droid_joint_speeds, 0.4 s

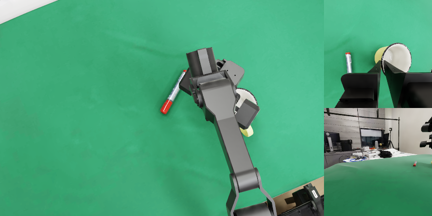R joints -11 131 115 -63 19 47, 468 -148 109, 11 -35 -93, -87 -49 9, 5. Camera 242 135 1365, 21 -11 -97, -43 -90 1

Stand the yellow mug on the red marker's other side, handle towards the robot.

[0.01, 0.02, 0.06, -0.01, 0.01, -0.01, 1.00]
